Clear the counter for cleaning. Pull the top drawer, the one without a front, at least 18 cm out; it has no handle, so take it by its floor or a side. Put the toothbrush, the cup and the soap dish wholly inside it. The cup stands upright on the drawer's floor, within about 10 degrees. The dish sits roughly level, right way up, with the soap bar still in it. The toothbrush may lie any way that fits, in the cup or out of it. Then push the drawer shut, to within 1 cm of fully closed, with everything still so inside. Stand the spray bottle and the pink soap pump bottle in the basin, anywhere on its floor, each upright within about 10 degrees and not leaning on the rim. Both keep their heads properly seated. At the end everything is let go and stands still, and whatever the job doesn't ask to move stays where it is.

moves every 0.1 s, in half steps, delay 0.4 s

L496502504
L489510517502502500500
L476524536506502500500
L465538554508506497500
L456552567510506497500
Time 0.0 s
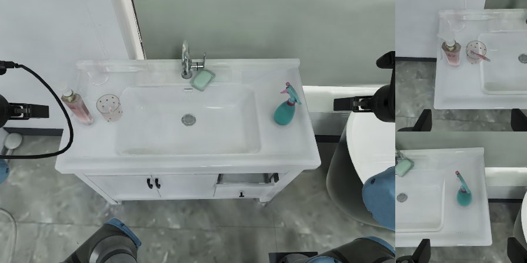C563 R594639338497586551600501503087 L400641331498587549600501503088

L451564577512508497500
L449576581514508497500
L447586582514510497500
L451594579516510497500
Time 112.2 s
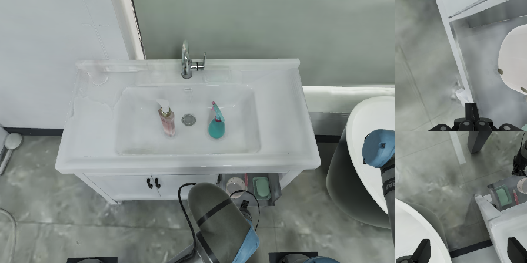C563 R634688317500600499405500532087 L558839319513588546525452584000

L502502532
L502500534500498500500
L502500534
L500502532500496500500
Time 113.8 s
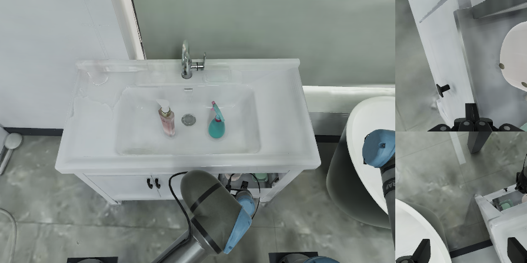C563 R634688317500600499405500532087 L559839341511588546519453586000

L499502512
L499502510
L499502510
L498502506
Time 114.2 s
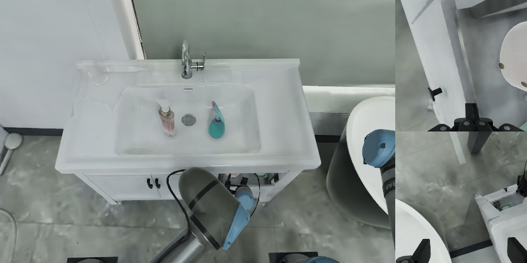C563 R634688317500600499405500532087 L559839345511588546519453586000

L498502506
L498504502
L498504502
L499490486
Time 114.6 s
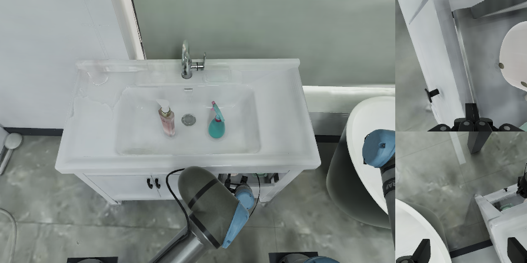C563 R634688317500600499405500532087 L559839347511588546519453586000

L500478470
L500452446
L504436438
L501422430500502500527
L499420430500502500527
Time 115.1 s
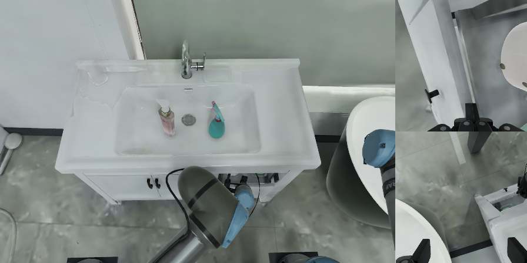C563 R634688317500600499405500532087 L558839346511588546520453586000

L495418428502500500540
L495418430502500500540
L496432440500500500540
L497444452500500500540
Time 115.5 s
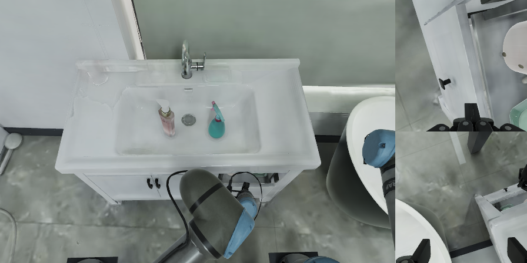C563 R634688317500600499405500532087 L558828334511588545520453586008

L498470474500500500534
L499486488500500500522
L500498500500500500509
hold
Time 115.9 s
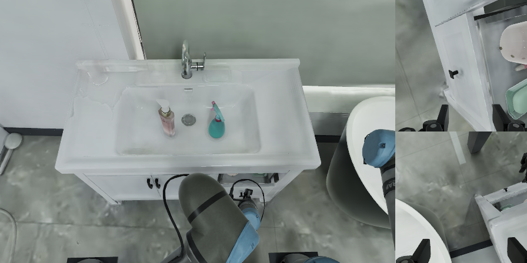C563 R634688317500600499405500532087 L557814322511588546520453586059

hold
hold
hold
hold
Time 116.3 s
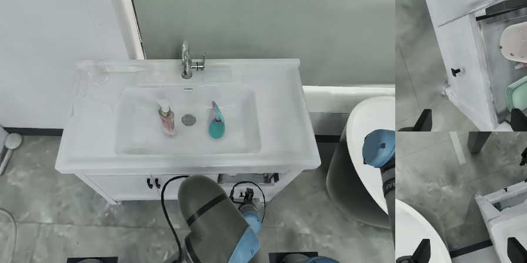C563 R634688317500600499405500532087 L557812319510588546520453586087

hold
hold
hold
hold
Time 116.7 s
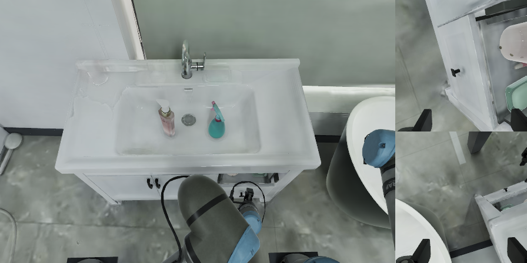C563 R634688317500600499405500532087 L557811320510588546520453586087

hold
hold
hold
hold
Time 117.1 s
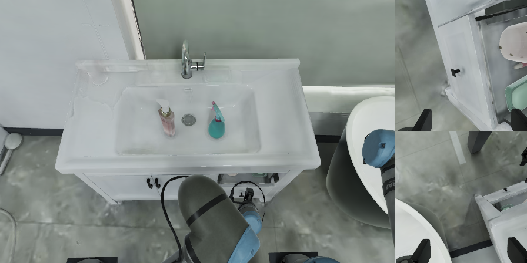C563 R634688317500600499405500532087 L557811320510588546520453586087

hold
hold
hold
hold
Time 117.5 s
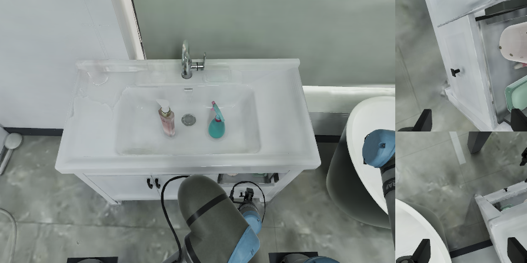C563 R634688317500600499405500532087 L557811320510588546520453586087

done
